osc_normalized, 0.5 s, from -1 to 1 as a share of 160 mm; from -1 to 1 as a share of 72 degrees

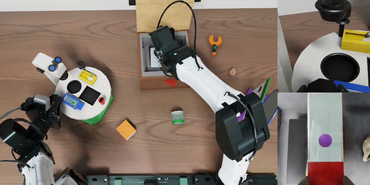R 456 -49 135, 57 5 -82, 4 -100 -4, 25. L 277 318 164, 93 -27 -26, -27 -96 0, 25. Camera 19 23 914, 35 2 -94, 0 -100 -2

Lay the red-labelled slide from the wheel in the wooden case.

[-0.001, -0.003, -0.009, -0.004, 0.006, 0.000, 1.00, 0.000, 0.000, 0.000, 0.000, 0.000, 0.000, 0.55]
